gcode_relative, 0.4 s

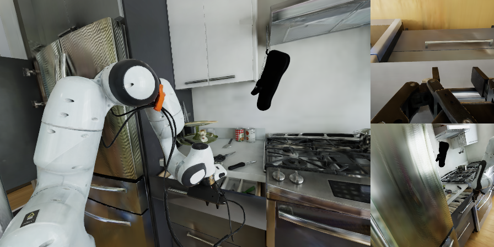R 500 -195 -99, 25 -2 -97, 5 100 -1, 44. Camera -130 -414 431, 87 46 -17, 45 -89 -9

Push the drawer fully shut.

G91 G1 X54.6 Y-1.5 Z-1.0 A0.0 B-6.2 C-0.3 S43.5
